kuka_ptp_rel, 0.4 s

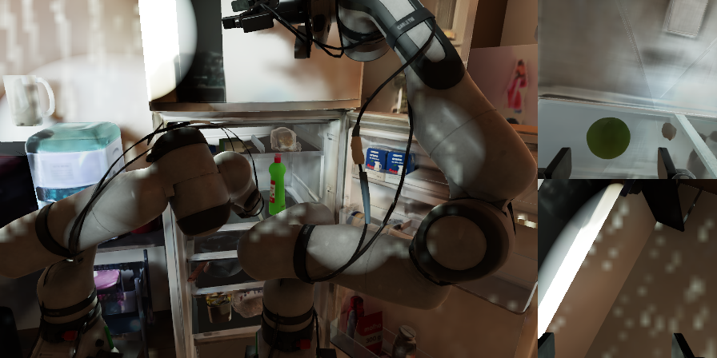R joints 53 -87 -16 -135 30 119 114, 139 -114 921, 16 98 -11, -88 9 -46, 89. L joints 75 -65 -103 -124 145 167 131, 617 20 332, 97 7 -23, 11 -98 19, 69. Camera -643 -238 812, 95 4 -30, 5 -100 0

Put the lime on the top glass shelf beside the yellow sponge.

L: PTP_REL {A1 -8.31, A2 4.49, A3 3.61, A4 -5.33, A5 0.04, A6 1.23, A7 -0.29}
L: GRIP(69.6)
